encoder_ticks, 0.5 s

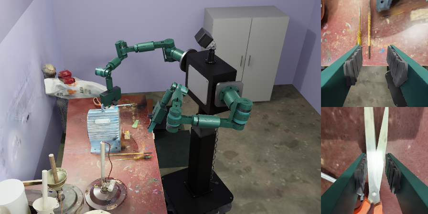R joints -13 51 12 -68 80 90 -70, 539 -342 39, -1 0 -100, 92 40 0, 26. L joints -9 94 3 -101 -72 104 -95, 421 82 143, 54 8 -84, -31 -91 -28, 35. Torso joints 61. Base. Head -19 52. Camera 958 1448 1306, -33 -75 -56, -91 41 0
1906,2634,2187,1278,2964,3069,1251,26,1943,3117,2081,895,1233,3233,962,35,61,0,0,2048,1835,2640

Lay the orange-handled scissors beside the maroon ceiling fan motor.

1919,2641,2190,1260,2980,3095,1333,0,1943,3117,2081,895,1233,3233,962,34,61,0,0,2048,1837,2638
